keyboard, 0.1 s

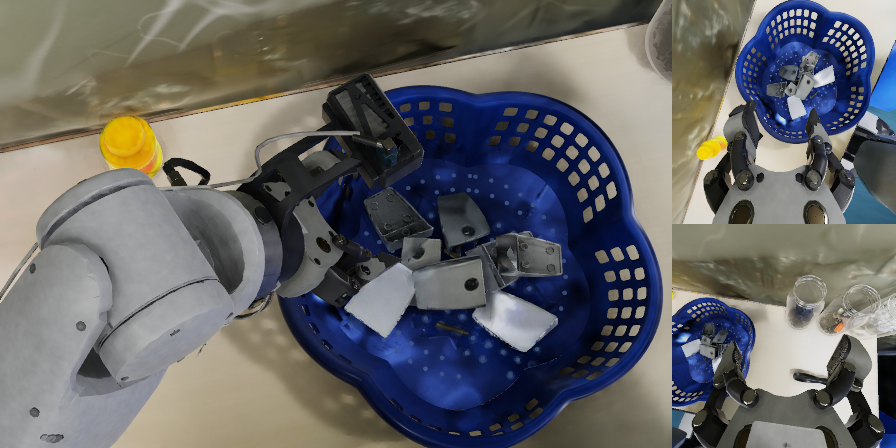R 347 692 319, -30 58 76, 92 -2 38, 121. L 16 749 227, 52 77 36, 56 1 -83, 65. Camera 918, 0 96 29, 100 0 0

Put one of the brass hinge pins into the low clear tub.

L> d3 x1
